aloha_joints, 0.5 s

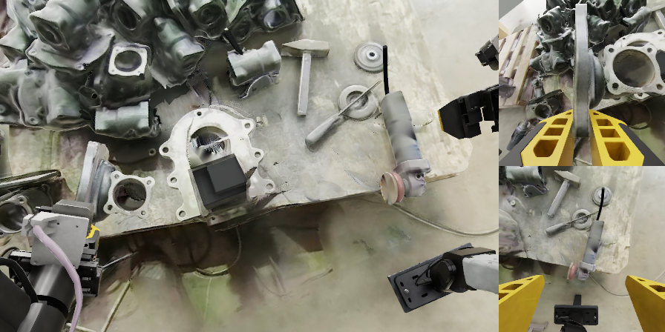R joints -13 76 97 -84 -6 -11, 270 -351 308, 45 2 -89, 0 -100 -2, 94. L joints 5 60 72 -51 14 33, 300 297 311, 77 -17 -62, -43 -85 -30, 12. Camera 151 86 807, 29 -11 -95, -35 -94 0
[0.082, 1.050, 1.253, -0.898, 0.238, 0.579, 0.13, -0.219, 1.333, 1.688, -1.473, -0.106, -0.185, 1.00]

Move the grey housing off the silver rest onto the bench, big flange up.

[0.427, 1.008, 0.930, -0.300, 0.861, 0.967, 0.00, -0.219, 1.333, 1.688, -1.473, -0.106, -0.185, 1.00]
